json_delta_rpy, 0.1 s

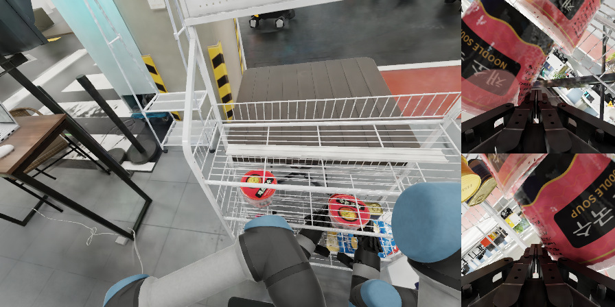R 514 -289 578, 96 -26 2, 19 74 64, 2. L 565 -142 568, 86 -51 0, 38 64 -67, 1. Camera 183 32 1400, 60 26 -75, 18 -97 -19

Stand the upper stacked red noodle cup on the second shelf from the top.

{"right": {"position": {"x": -5.8, "y": 2.0, "z": 0.1}, "rotation": {"roll": 0.0, "pitch": 0.1, "yaw": -0.7}}, "left": {"position": {"x": -4.3, "y": 1.5, "z": -0.1}, "rotation": {"roll": 0.0, "pitch": 0.2, "yaw": -0.6}}}
